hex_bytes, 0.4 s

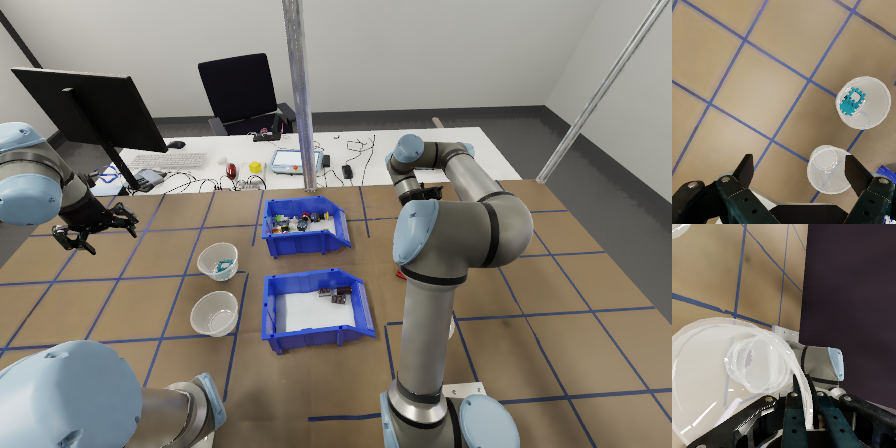R 282 661 515, 28 43 -86, 14 -90 -41, 7. L -568 552 438, -2 100 4, 82 0 58, 90. Camera 901, 0 74 68, 100 0 0

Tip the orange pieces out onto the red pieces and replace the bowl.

7FD8F880DABA802804EC9800800800800800800000
